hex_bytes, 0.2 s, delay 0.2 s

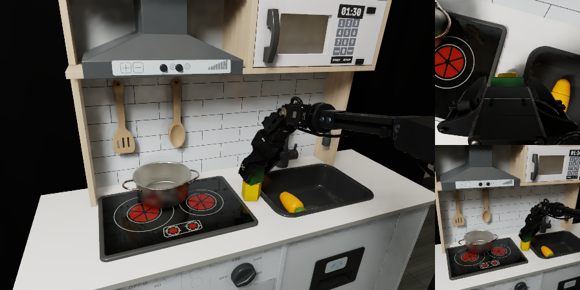R 90 287 538, -28 88 37, 80 0 60, 53. Camera 419, 2 40 92, 100 -4 0

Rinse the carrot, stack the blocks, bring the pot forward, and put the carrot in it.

84F7CE6DE7E17F286408C
